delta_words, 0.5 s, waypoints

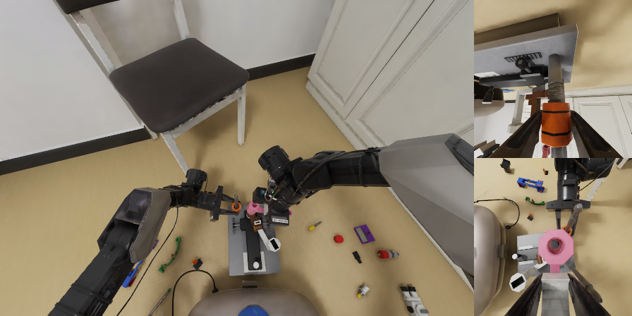R 88 531 137, -21 98 -3, 7 5 100, 30. L -4 656 177, 92 37 -9, 10 -1 99, 34. Camera 823, 0 86 51, 100 0 0

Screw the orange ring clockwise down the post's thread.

R right 1 down 1 tipaway 0 close 16 L left 1 away 1 tipaway 0 open 15
